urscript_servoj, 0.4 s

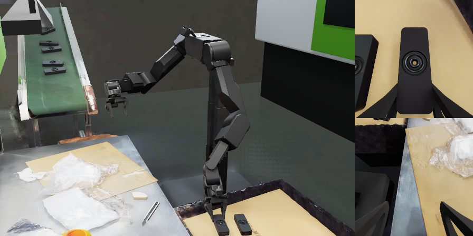R joints -46 12 40 -62 -49 68 60, 583 18 198, -7 70 -71, 100 10 0, 73. L joints -5 -31 10 49 68 38 0, 296 662 -90, 12 71 -70, 98 -18 -2, 43. Torso joints 66. Base. Camera 897 1883 860, -30 -89 -34, -95 32 0
servoj([-0.8114, 0.2106, 0.6946, -1.0846, -0.8577, 1.1787, 1.0477]) # right
rq_move(68) # right
servoj([-0.0832, -0.5382, 0.1723, 0.8594, 1.1949, 0.6678, -0.0082]) # left
rq_move(144) # left
set_torso([0.066])
set_base([0.000, 0.000, 0.0000])

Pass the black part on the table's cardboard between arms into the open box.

servoj([-0.8115, 0.2106, 0.6962, -1.0846, -0.8577, 1.1786, 1.0474]) # right
rq_move(63) # right
servoj([-0.0746, -0.5317, 0.1685, 0.8581, 1.1949, 0.6663, -0.0065]) # left
rq_move(255) # left
set_base([0.000, 0.000, -0.0004])
